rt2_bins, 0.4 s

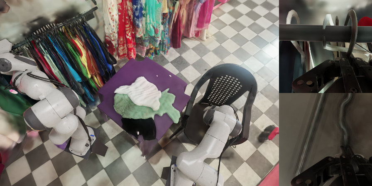R 524 -644 -285, -8 -1 -100, 27 96 -3, 6. L 289 909 451, 48 66 -59, 82 -58 2, 7. Camera -97 -93 1292, 41 14 -90, 32 -95 0

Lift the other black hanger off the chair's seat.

0 114 156 196 128 128 128 254 128 128 127 128 128 128 255
